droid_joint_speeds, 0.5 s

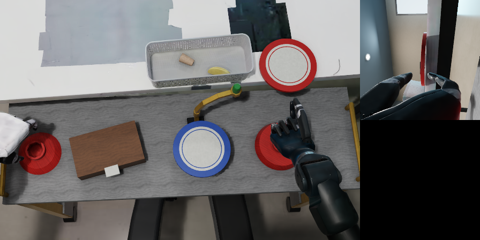R joints -18 -26 22 1 117 -13 -53, 499 -261 6, 99 1 12, 12 0 -99, 26, tips -3 93 168, -4 143 177, -13 98 123, -34 102 116, -48 104 110. L joints -22 57 -29 13 41 -17 -10, 424 370 -7, -6 3 -100, 86 -50 -7, 66, tips 1 106 135, 1 197 134, 10 127 91, 27 127 89, 49 130 87. Camera 172 20 1004, 28 -1 -96, -4 -100 0

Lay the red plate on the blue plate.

[-0.09, 0.09, -0.15, 0.19, -0.06, 0.17, -0.01, 0.67, 0.000, 0.000, 0.000, 0.000, 0.000, 0.000, 0.000, 0.000, 0.000, 0.000, 0.000, 0.000, 0.000, 0.000, 0.000, 0.00, 0.00, 0.00, 0.00, 0.00, 0.00, 0.00, 0.10, 0.000, 0.000, 0.000, 0.000, 0.000, 0.000, 0.000, 0.000, 0.000, 0.000, 0.000, 0.000, 0.000, 0.000, 0.000]
